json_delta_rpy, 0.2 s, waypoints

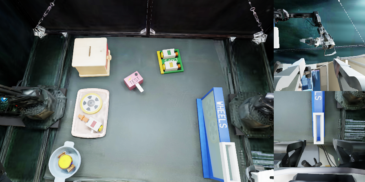R -221 -277 312, 22 -1 -98, -1 -100 1, 56. L -273 142 321, 28 -93 26, -3 26 96, 46. Camera -201 28 784, 36 2 -93, 4 -100 -1

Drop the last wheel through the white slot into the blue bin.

{"right": {"position": {"x": 0.8, "y": 0.3, "z": 5.8}, "rotation": {"roll": 0.8, "pitch": 1.1, "yaw": 0.0}, "grip": 0.88}, "left": {"position": {"x": -0.1, "y": -0.1, "z": -2.2}, "rotation": {"roll": 0.1, "pitch": -0.4, "yaw": -0.1}, "grip": 0.71}}
